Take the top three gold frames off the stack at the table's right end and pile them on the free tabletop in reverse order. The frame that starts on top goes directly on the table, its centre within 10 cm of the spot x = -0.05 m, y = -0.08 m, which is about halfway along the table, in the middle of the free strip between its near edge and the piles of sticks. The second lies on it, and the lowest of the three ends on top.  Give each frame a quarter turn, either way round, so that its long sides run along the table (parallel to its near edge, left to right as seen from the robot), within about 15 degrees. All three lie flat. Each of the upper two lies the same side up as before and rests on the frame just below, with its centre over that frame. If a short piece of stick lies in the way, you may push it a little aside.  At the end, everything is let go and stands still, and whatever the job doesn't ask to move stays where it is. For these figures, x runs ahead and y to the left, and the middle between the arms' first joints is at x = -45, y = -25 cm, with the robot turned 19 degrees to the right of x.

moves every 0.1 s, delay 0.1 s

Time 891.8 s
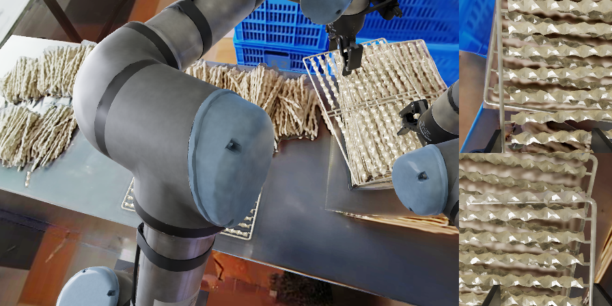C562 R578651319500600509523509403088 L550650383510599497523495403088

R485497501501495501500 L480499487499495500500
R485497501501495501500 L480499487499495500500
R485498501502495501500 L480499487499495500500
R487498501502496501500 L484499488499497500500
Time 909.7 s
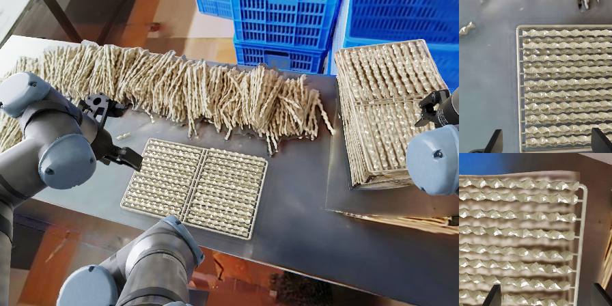C562 R588648321502600509509509401087 L415659320509599505596493475088

R510501495500504500500
R504501497
R502501498
R501501499
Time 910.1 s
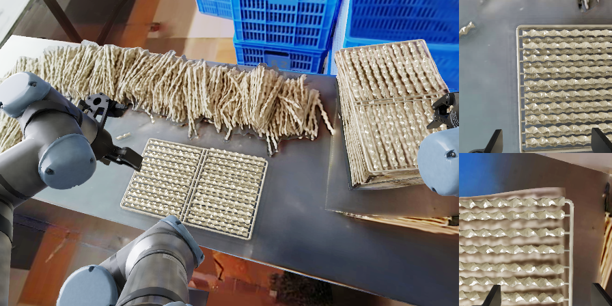C562 R591648320502600509505509401087 L415659320509599505596493475088

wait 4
L500498502
L501494507500501500500
L501487516500504500500
L502478527501507501500
L504470539501510501500
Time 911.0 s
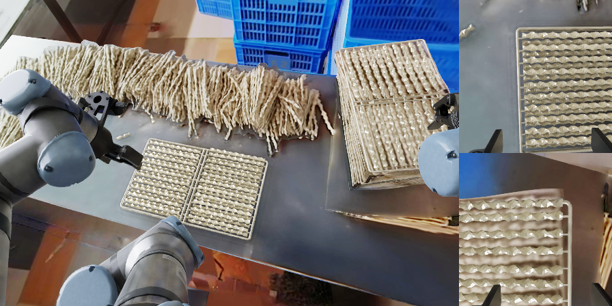C562 R592648320502600509504509401087 L415658321509599505596493473088

L508462551501513501500
L513456563501515500500
L520452574500518500500
L529450585500520500500
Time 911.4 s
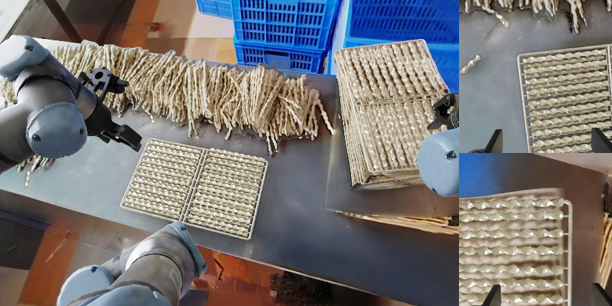C562 R591648320502600509504509401087 L417649335509600504592493462088

L540450595501523500500
L553451603501525500500
L568455608501526500500
L558467584501521500500
